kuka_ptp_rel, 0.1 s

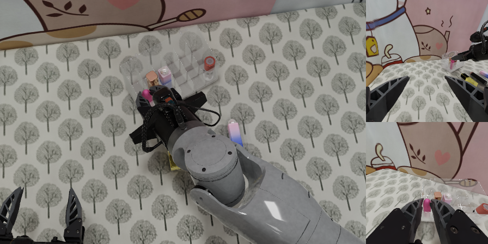R joints -66 -65 44 -102 49 35 -30, 534 1 94, 80 35 -48, 40 -92 0, 19. L joints 136 -76 -94 -136 -9 13 -4, 363 194 135, 96 -17 -24, -18 -98 -2, 79. Camera 150 -5 952, 35 -5 -93, -15 -99 0

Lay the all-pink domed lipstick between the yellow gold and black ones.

R: PTP_REL {A1 0.65, A2 -0.31, A3 1.07, A4 -1.58, A5 1.26, A6 2.40, A7 -1.18}
R: GRIP(15.7)
